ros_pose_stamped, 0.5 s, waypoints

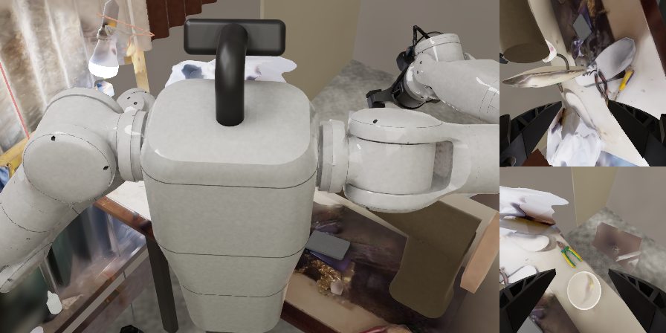R 461 -311 220, 55 14 -83, 26 -96 1, 89. L 326 53 174, 40 -48 -78, -45 64 -62, 90. Camera -574 -55 1093, 69 4 -72, 6 -100 0
right_pose: {position: {x: 0.4613, y: -0.3112, z: 0.2201}, orientation: {x: -0.947, y: -0.129, z: -0.294, w: 0.036}}
right_gripper: {position: 0.0890}
left_pose: {position: {x: 0.3262, y: 0.0534, z: 0.1744}, orientation: {x: -0.292, y: 0.897, z: -0.306, w: 0.126}}
left_gripper: {position: 0.0898}

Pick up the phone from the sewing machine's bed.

left_pose: {position: {x: 0.2592, y: 0.0996, z: 0.0987}, orientation: {x: 0.055, y: 0.983, z: -0.080, w: 0.154}}
